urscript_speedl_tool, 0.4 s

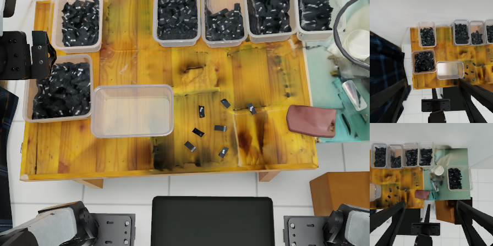R 308 537 269, -2 88 47, 100 2 1, 98. L -295 539 276, 4 89 45, 100 -3 -2, 98. Camera 849, -6 96 28, 100 6 0

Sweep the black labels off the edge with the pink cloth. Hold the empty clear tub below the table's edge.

speedl(in_tool([-0.026, -0.015, 0.039, 0.07, -0.10, -0.33]), a=5) # right
rq_move(0) # right
speedl(in_tool([-0.033, 0.025, 0.031, -0.18, 0.04, 0.32]), a=5) # left
rq_move(153) # left
